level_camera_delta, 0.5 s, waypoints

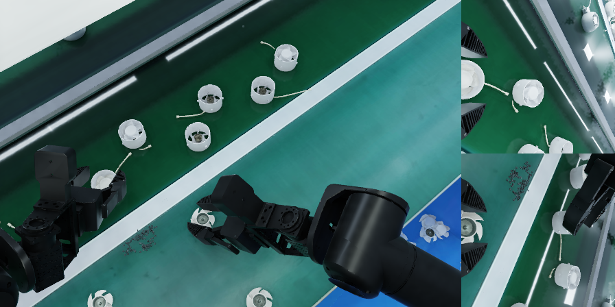R -56 747 244, -70 64 30, 39 0 92, 37. L -237 723 316, 10 64 76, 99 1 -13, 56. Camera 768, 0 89 45, 100 0 0

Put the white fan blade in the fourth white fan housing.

R504481503500500500493 L502480500500500500505
